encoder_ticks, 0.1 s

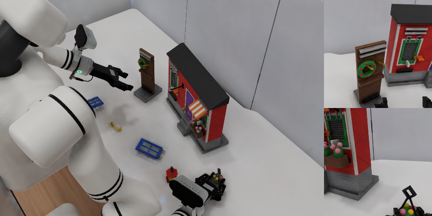R joints 17 117 -160 -9 -123 61 195, 395 -238 17, 91 28 -31, 29 -96 -2, 32. L joints -22 -74 -11 -116 38 52 70, 352 169 138, 74 -29 -61, -32 -94 6, 62. Camera -104 -627 989, 41 54 -73, 80 -60 0
2236,3379,231,1940,650,2744,4269,32,1796,1203,1920,733,2485,2641,2842,62

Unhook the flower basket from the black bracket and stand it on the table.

2249,3412,246,2015,626,2764,4305,27,1713,1164,1910,732,2365,2654,2878,62
